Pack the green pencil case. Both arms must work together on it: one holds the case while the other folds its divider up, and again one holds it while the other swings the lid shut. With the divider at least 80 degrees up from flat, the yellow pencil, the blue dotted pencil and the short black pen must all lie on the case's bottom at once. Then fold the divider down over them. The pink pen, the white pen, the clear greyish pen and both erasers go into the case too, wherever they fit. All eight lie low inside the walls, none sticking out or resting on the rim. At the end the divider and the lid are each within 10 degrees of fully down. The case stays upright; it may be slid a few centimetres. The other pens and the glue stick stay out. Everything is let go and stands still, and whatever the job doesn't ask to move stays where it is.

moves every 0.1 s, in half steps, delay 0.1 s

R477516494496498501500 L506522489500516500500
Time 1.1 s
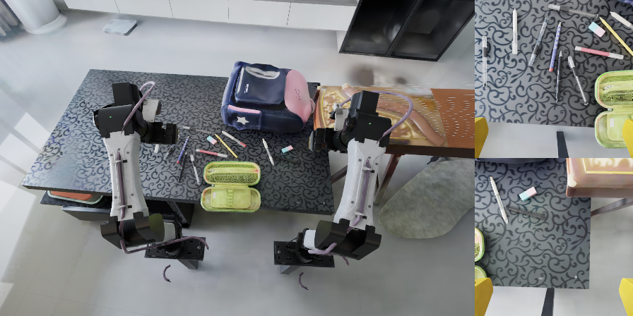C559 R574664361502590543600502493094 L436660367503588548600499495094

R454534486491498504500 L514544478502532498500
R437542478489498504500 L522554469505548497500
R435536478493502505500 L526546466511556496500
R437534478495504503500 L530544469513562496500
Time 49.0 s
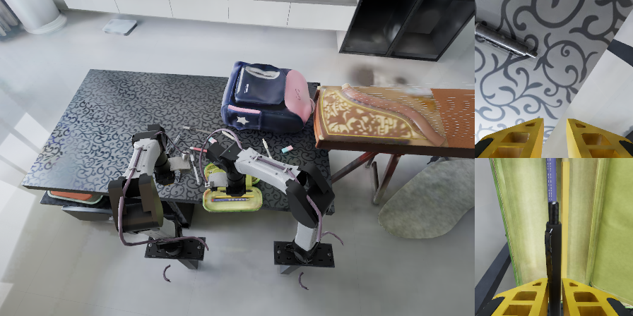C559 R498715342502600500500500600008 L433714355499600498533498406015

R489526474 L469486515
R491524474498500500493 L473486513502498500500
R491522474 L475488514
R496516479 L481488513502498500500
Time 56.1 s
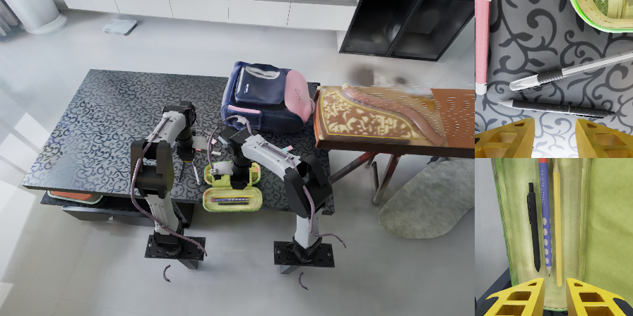C559 R499714349487597481501519598014 L453716384498600499500499400027

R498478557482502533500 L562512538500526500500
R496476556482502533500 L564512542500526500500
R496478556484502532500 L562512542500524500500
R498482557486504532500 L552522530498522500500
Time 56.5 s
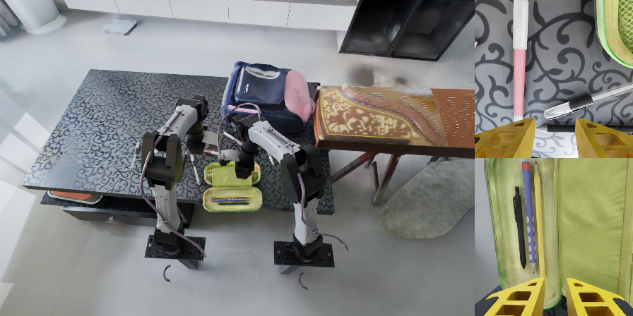C559 R501713358476593471501530595014 L462717392498600500488500401027

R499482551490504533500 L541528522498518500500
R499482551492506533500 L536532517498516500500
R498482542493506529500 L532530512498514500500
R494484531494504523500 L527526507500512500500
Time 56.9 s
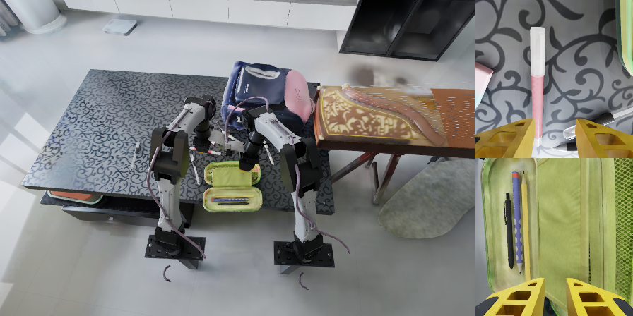C559 R503714365465587465500537593014 L467721395498600498481497402027

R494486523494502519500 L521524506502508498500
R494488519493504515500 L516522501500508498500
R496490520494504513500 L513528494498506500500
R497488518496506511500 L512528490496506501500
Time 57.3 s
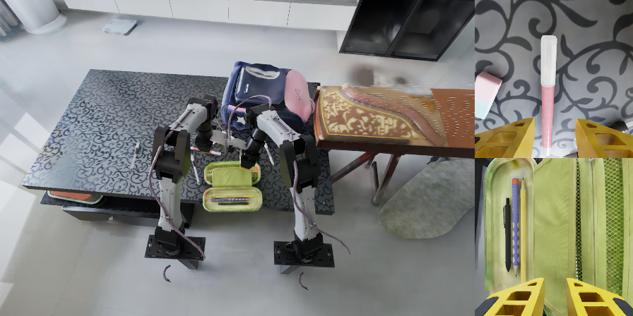C559 R503714367460583462498541591014 L468723398498600500479500402027

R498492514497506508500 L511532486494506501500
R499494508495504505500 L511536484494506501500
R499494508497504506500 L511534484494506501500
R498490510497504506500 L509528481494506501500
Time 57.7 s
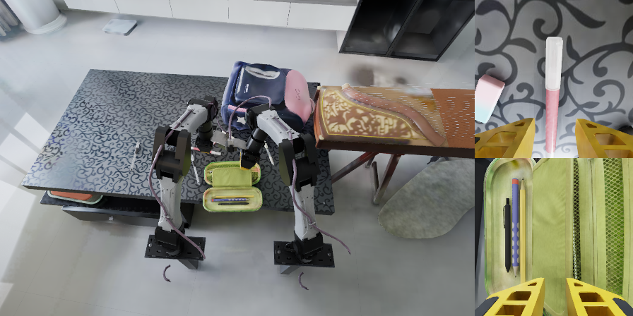C559 R503716368460582460498543590014 L468725398498600501479501402027

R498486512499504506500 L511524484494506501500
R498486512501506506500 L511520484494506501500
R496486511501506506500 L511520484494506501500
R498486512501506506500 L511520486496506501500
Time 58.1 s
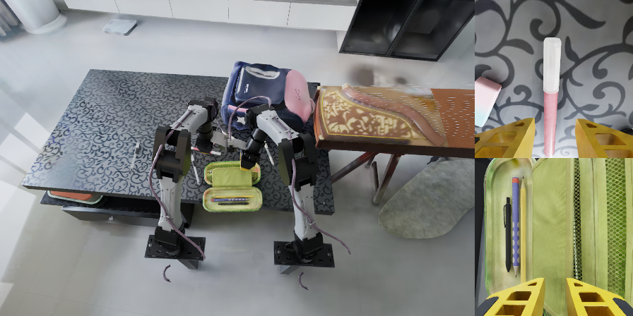C559 R503716367460582459498544590014 L468725398498600500479500402027

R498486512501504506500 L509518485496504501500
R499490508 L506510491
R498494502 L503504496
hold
